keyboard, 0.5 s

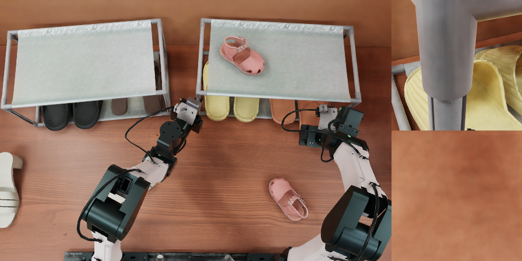R 398 932 259, 2 92 40, 100 1 -8, 83. L 8 844 343, 47 14 87, 88 0 -48, 12. Camera 969, 0 96 28, 100 0 0

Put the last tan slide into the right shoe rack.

R> i1 z7 L> x12
